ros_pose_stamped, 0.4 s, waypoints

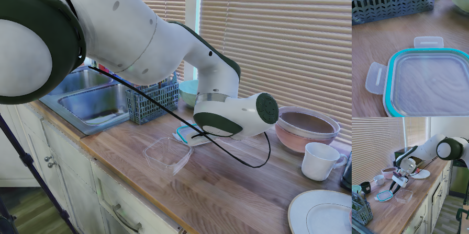R 698 -92 27, 33 65 -69, 89 -45 0, 67. Camera 134 -432 465, 68 56 -47, 64 -77 1
pose: {position: {x: 0.6979, y: -0.0923, z: 0.0272}, orientation: {x: -0.783, y: -0.483, z: -0.335, w: 0.206}}
gripper: {position: 0.0668}

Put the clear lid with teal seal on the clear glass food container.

pose: {position: {x: 0.7040, y: -0.0843, z: 0.0272}, orientation: {x: -0.786, y: -0.480, z: -0.332, w: 0.203}}
gripper: {position: 0.0675}
